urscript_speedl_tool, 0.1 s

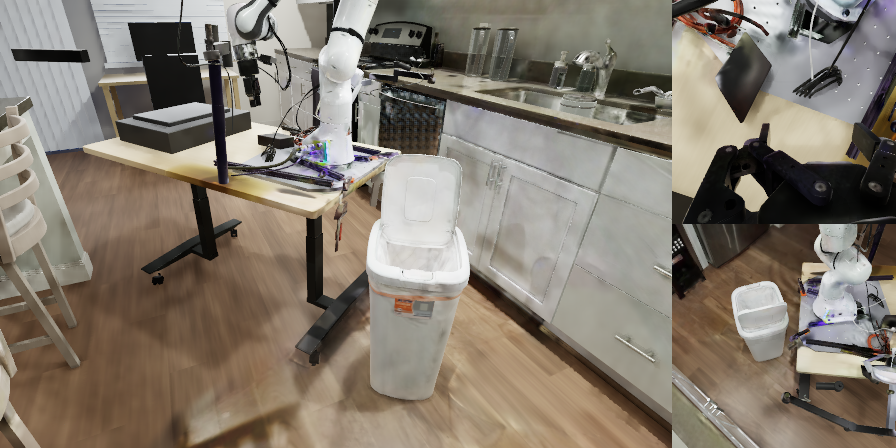R -311 302 1484, 13 98 -14, -2 -14 -99, 88. Camera 314, 0 49 87, 100 0 0

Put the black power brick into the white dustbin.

speedl(in_tool([-0.002, -0.236, 0.136, 0.07, 0.04, 1.03]), a=5)
rq_move(0)
